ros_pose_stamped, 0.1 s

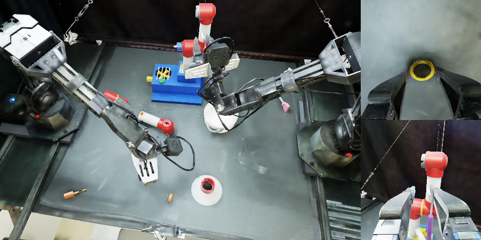R 160 -24 291, 90 37 24, 37 -93 3, 25. L -149 106 13, 1 0 -100, -89 -45 0, 44. Camera -426 -59 777, 53 9 -84, 15 -99 -2
right_pose: {position: {x: 0.1601, y: -0.0245, z: 0.2915}, orientation: {x: -0.603, y: -0.130, z: -0.775, w: 0.139}}
right_gripper: {position: 0.0251}
left_pose: {position: {x: -0.1495, y: 0.1059, z: 0.0134}, orientation: {x: -0.851, y: 0.525, z: -0.003, w: 0.000}}
left_gripper: {position: 0.0438}

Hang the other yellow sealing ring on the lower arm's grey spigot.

right_pose: {position: {x: 0.1601, y: -0.0244, z: 0.2916}, orientation: {x: -0.603, y: -0.130, z: -0.775, w: 0.139}}
right_gripper: {position: 0.0264}
left_pose: {position: {x: -0.1514, y: 0.1057, z: 0.0277}, orientation: {x: -0.851, y: 0.525, z: 0.001, w: 0.002}}
left_gripper: {position: 0.0399}
